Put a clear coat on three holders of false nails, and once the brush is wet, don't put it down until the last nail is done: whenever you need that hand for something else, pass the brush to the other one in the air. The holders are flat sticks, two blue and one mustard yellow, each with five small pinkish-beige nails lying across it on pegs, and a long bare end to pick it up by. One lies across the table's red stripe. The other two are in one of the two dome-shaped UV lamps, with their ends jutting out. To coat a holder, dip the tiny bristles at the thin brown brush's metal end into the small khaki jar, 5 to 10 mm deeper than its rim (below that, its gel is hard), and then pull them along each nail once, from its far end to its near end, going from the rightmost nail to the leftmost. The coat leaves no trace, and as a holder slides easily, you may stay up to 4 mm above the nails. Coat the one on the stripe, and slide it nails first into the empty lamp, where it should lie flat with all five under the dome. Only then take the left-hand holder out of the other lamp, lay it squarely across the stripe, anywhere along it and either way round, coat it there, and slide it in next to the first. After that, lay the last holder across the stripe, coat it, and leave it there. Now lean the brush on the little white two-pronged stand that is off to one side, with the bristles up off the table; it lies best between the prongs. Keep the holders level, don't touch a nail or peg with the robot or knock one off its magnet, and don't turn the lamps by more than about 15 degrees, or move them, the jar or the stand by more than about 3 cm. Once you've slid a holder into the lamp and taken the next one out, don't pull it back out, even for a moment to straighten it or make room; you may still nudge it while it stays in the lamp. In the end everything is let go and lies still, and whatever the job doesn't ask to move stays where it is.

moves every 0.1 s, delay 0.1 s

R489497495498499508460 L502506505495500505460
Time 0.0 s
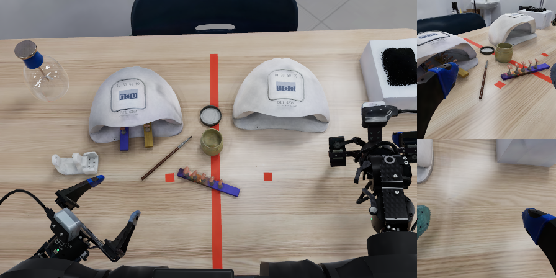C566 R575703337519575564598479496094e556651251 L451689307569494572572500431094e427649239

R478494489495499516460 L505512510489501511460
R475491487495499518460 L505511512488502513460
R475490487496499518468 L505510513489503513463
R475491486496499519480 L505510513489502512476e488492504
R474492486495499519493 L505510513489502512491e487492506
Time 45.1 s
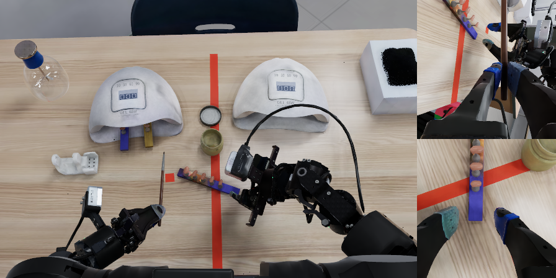C566 R504713314443579523537500593036e559648261 L472685297570540559541410513006e449647217

R495517499
R496512500e498499510
R496508500e500497510
R498504500500500500465
R500502500500501500465
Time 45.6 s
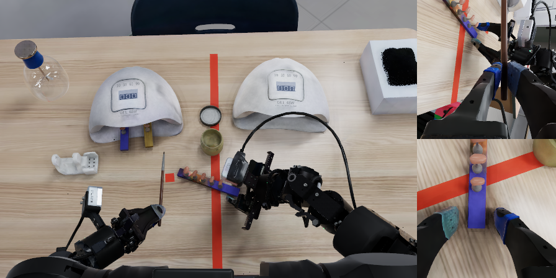C566 R503718314443579522537500593029e557648264 L472685297570540559541410513006e449647217

R498500500500500501479
R498500499500500501484
R499500499499500500484
R498500499499500501484
R500493498500502500490
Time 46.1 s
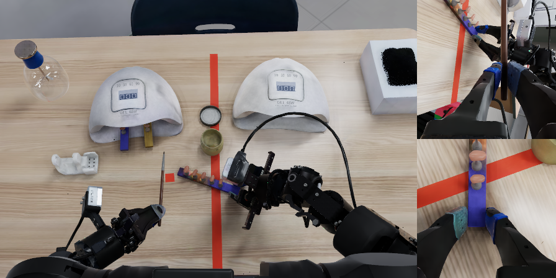C566 R503719315443579523537500593018e557648263 L472685297570540559541410513006e449647217

R503486497500503500490
R508488493500510501490
R515493491501516501490
R517498485499518501490
R517497485499519501490
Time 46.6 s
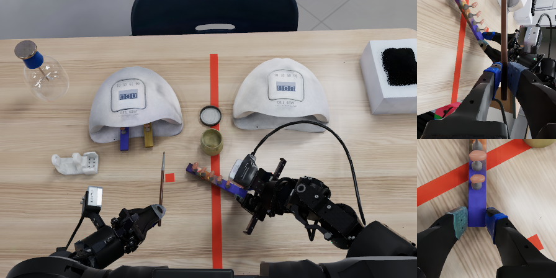C566 R507715311448579532552500585018e562647256 L472685297570540559541410513006e449647217

R517496488500519501490
R518497488500519500490
R518497491500519500490
R518497493500519501490
R519497498500519501490
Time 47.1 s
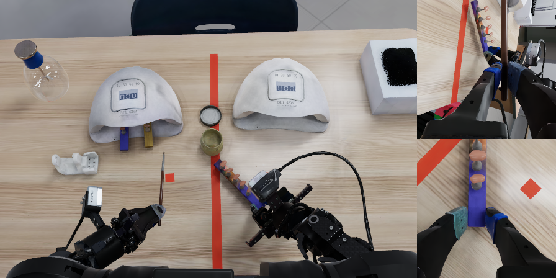C566 R517715306462579547578500563018e565645245 L472685297570540559541410513006e449647217

R519497500501519500490
R519497504501519500490
R517497505500519501490
R517497510501519501490
R517497512501519501490
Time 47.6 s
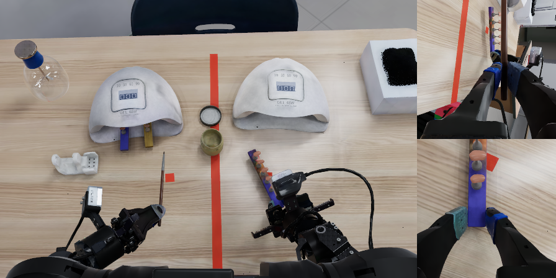C566 R528714308482579559595499530018e564645239 L472685297570540559541410513006e449647217

R516498512500518501490
R515499510500516501490
R512499508500513500490
R507499505500507500490
R505498506500505501490
